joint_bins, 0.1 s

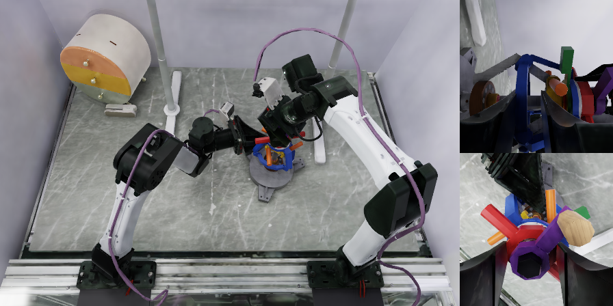R joints 26 96 96 -64 -14 -26, 321 -119 213, 27 40 -87, 82 -57 0, 56. L joints -33 129 62 70 41 -90, 355 -93 130, 27 -96 4, -3 3 100, 27. Camera -175 42 954, 51 -4 -86, -1 -100 4

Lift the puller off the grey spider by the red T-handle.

128 128 128 128 129 127 44 132 127 127 129 132 128 78
